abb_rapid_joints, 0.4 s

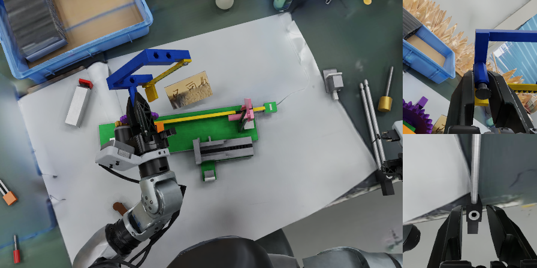R joints 18 -70 -37 -9 36 89 46, 100 -391 60, 8 -1 -100, -17 -99 0, 25. L joints -44 34 -51 -27 -58 -31 65, 347 61 217, 100 -2 7, -7 -68 73, 14. Camera 155 4 824, 17 -5 -98, -30 -95 0
T_ROB_R: MoveAbsJ [18.1,-70.2,-36.7,-8.8,35.6,89.1,46.2], vmax, fine, tool0;
T_ROB_R: g_MoveTo 25.1;
T_ROB_L: MoveAbsJ [-44.3,33.8,-51.2,-27.1,-57.8,-31.3,65.0], vmax, fine, tool0;
T_ROB_L: g_MoveTo 13.9;

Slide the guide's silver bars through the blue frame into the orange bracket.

T_ROB_R: MoveAbsJ [17.9,-69.9,-35.6,-8.4,35.8,88.8,45.7], vmax, fine, tool0;
T_ROB_R: g_MoveTo 34.2;
T_ROB_L: g_MoveTo 0.0;
